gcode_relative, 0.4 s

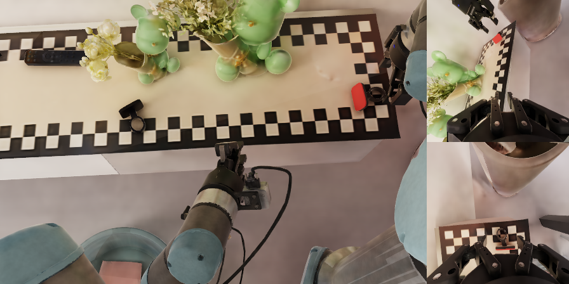R 419 -512 66, 0 0 -100, -91 41 0, 78. L 404 -169 47, 59 -51 -63, -70 6 -71, 26. Camera 174 -36 890, 30 -11 -95, -38 -92 -2

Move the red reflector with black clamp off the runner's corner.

T1 G91 G1 X-0.3 Y1.4 Z-18.3 A-0.1 B-0.1 C0.9 S56.6
T2 G91 G1 X0.0 Y0.0 Z0.0 A0.0 B0.0 C0.0 S26.1
